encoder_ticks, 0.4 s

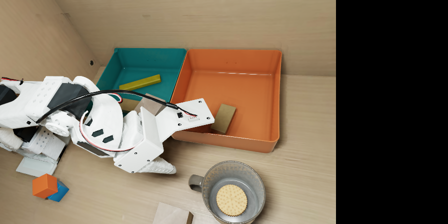R joints 0 19 -22 65 124, 297 4 99, 48 -3 -87, 45 -85 28, 62. Camera 403 -91 402, -34 47 -82, 93 26 -24
2052,2267,1798,2785,3461,62

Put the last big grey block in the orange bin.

2255,2216,1962,2762,3293,64
